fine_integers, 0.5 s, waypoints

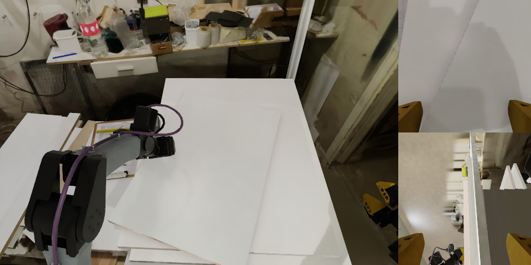R 367 -518 26, 91 41 0, 0 0 -100, 68. L 515 147 35, 54 -8 -84, 7 -99 14, 70. Camera 6 -2 712, 65 1 -76, 1 -100 -1
36707,-51787,2583,-13802,8861,-8952,6815,51506,14730,3529,28959,1612,8493,7034

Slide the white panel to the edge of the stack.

36737,-51876,2600,-13895,8861,-8980,6680,48263,6235,3408,27970,-682,7117,7018
